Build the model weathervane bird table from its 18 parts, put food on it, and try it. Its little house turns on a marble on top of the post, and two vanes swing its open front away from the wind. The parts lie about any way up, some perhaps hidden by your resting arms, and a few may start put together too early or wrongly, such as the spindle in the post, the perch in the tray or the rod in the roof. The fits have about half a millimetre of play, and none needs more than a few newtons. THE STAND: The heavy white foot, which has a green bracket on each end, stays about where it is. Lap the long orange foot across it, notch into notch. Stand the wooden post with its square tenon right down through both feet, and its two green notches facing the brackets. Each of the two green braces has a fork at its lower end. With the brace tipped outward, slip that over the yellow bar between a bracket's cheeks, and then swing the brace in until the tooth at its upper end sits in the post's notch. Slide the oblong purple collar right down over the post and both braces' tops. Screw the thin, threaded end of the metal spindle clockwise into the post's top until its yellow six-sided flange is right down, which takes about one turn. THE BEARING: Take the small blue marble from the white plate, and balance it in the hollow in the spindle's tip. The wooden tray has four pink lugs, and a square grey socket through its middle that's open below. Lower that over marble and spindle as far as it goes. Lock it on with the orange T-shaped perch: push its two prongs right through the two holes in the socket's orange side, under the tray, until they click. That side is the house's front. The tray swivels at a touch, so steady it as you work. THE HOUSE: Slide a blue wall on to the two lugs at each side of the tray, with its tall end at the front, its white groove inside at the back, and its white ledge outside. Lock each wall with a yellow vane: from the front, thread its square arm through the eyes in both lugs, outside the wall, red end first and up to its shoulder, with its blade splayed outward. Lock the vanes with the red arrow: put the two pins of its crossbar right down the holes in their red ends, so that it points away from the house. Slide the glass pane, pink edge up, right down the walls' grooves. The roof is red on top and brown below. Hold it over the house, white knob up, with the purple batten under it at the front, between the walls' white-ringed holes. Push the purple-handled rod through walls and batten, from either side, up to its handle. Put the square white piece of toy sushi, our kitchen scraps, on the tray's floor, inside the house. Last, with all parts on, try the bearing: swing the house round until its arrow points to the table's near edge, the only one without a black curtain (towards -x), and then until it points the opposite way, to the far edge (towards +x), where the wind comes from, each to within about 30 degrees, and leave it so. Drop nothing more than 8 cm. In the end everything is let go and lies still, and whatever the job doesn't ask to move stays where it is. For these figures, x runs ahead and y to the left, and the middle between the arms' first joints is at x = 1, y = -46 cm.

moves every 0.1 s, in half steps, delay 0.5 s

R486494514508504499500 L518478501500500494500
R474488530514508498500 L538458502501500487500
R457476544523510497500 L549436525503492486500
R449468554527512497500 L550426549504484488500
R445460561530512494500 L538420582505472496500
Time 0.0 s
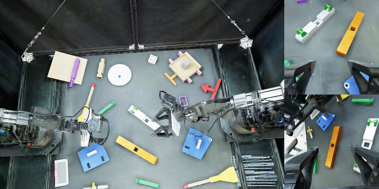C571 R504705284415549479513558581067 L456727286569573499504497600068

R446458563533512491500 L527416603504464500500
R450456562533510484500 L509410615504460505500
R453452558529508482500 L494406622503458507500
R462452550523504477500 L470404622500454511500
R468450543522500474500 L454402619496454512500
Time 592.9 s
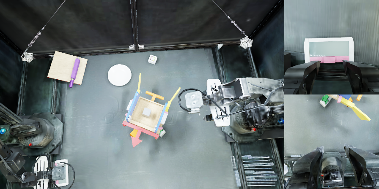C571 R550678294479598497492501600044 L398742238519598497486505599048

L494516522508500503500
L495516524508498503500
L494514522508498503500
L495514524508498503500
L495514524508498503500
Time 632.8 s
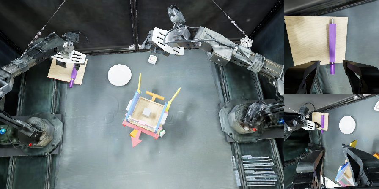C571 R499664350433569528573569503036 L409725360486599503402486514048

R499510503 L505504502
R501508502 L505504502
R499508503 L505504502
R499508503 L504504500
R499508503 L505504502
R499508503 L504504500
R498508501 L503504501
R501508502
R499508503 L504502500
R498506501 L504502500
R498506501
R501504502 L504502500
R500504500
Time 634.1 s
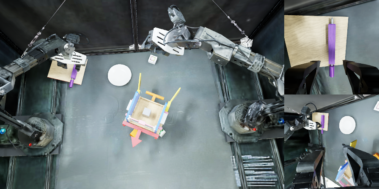C571 R499664350434569528573569502036 L409726360487599503402487514048

R501504502
R500504500
R500504500
R500504500
R499504503
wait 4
L498510501501500502492
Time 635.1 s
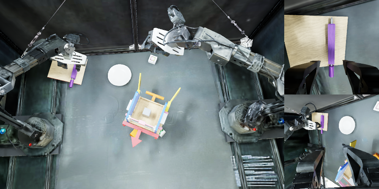C571 R499664350434569528573568502036 L409727360487599502402487514048

L498522501502500499492
L494534500
L494540500
L492538501
L489536500
L492528501
L493522499
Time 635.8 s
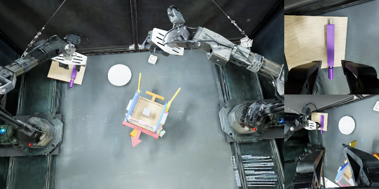C571 R499665350434570528573568502036 L409730360488599503402488514041

L496514500
L496510500
L495506498
L496502500
L495502498
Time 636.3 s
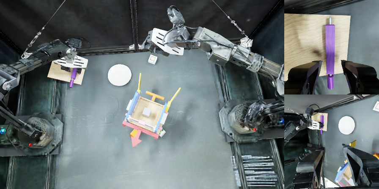C571 R499665350434570528573568502036 L409737361488599503402488514041

L497500499
L495500498
L497500499
L497500499
L497500499
L497500499
L495502498
hold
L497500499
L497500499
L497500499
L497500499
hold
hold
hold
L497500499
L497500499
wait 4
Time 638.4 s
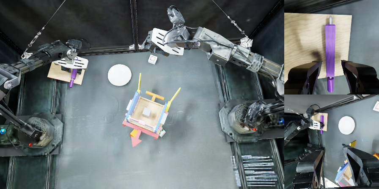C571 R499665350434570528573568502036 L408738361488599503402488514041

L497500499501500502460
L499500498501500502460
L500500500500500500475
L502500499500502500483
L502500499500502500483
L502500499500502500483
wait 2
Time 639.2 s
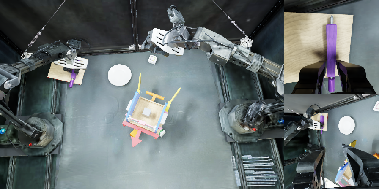C571 R499665350434570528573568502036 L408738361487599503402487514018

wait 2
L502484495
L501468493
L502440488
L506416489
L532414500508484488490
L555422512513464479490
L569432519515452472490
L572440522515452472490
L573442526514450471490
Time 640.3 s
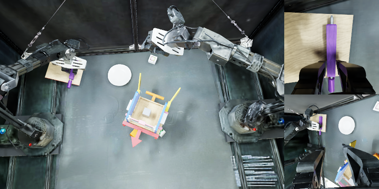C571 R499665350434570528573568502036 L406732357485599501402485513018

L575444525511450469490
L575444525509450468490
L575444525508452466490
L575442525506452467490
L575442525504450468490
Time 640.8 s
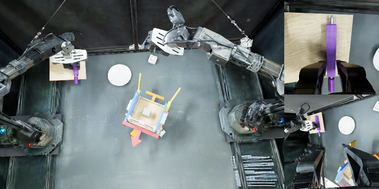C571 R499665350434570528573568502036 L418721359500600504402501478018

L575442525503452466490
L575442525501452465490
L575440523498452464490
L575438523496452465490
L575440523494454466490
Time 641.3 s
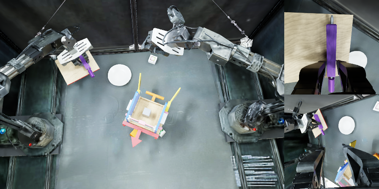C571 R499665350434570528573568502036 L431713362517598509421519441018

L576440523494456464490
L574444522489456463490
L576444521487456464490
L576446521485456463490
L576446521485458463490
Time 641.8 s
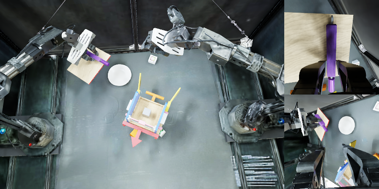C571 R499665350434570528573568502036 L445705366534593514456529415018

L574446522483460464490
L573444520482462462490
R491508504 L565448516484466466490
R479522511 L558452515485470469490
R470528512 L548456513487478475490
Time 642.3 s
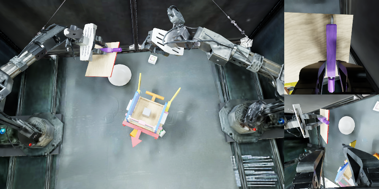C571 R499665350434570528573568502036 L459697370550585519497523403018

R469528513 L541460511491482478490
R476518510 L534462508495488483490
R479508507 L526468506497492486490
R486498503 L519472505500496489490
R491494499 L515474505501498493490
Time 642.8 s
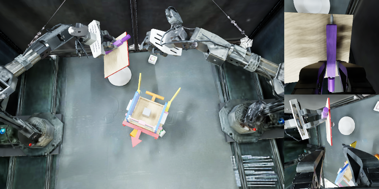C571 R497669352435570528574568502036 L470691373561576521525506404018

R496490500 L514476503501498493490
R496490500 L513476501502500495490
R496490500 L513476501502500495490
R495492498 L514476503502500495490
R496492500 L512478502502500495490
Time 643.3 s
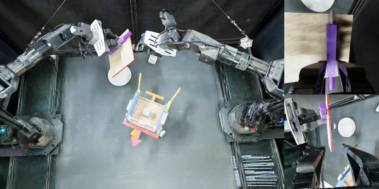C571 R494673353435571528574567501036 L472689374564574522531501405018

R496490500 L512476504504500494490
R496492500 L512476502502500495490
R496488500 L513476501502500495490
R497490497 L512478502502500495490
R495492498 L512478502504500494490
